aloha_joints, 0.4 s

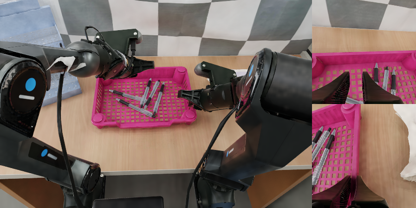R joints -21 78 -18 66 31 -73, 239 -132 43, 50 34 -80, 4 -93 -37, 7. L joints -22 79 -34 32 10 -49, 321 57 103, 66 -16 -74, -7 -99 15, 18. Camera -192 1 581, 62 -3 -78, -2 -100 2
[-0.391, 1.377, -0.591, 0.553, 0.169, -0.854, 0.18, -0.360, 1.364, -0.319, 1.153, 0.535, -1.278, 0.07]

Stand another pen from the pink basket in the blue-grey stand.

[-0.391, 1.493, -0.564, 0.736, -0.049, -1.035, 0.17, -0.361, 1.371, -0.317, 1.136, 0.540, -1.262, 0.01]
